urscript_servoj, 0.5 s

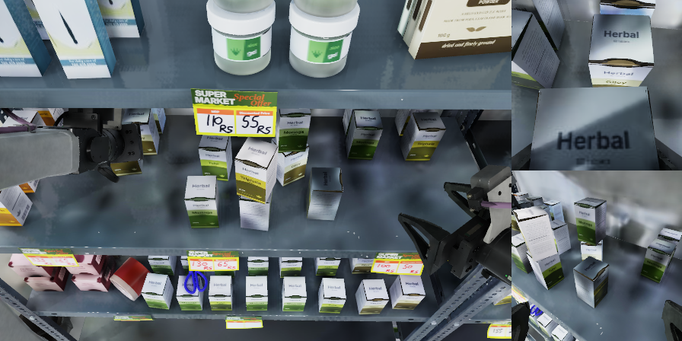R joints 6 21 17 -11 -29 -7, 227 -207 222, 80 56 -22, 57 -82 0, 90. L joints -4 96 54 -4 -9 -8, 441 309 117, 71 12 -70, 15 -99 -2, 54. Camera -82 34 672, 63 1 -77, 1 -100 0
servoj([0.0964, 0.3588, 0.2896, -0.1841, -0.4993, -0.1246]) # right
rq_move(0) # right
servoj([-0.0631, 1.6731, 0.9507, -0.0626, -0.1653, -0.1368]) # left
rq_move(102) # left

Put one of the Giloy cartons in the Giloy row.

servoj([-0.0196, 1.7783, 0.9148, 0.1045, -0.0042, -0.0032]) # left
rq_move(130) # left
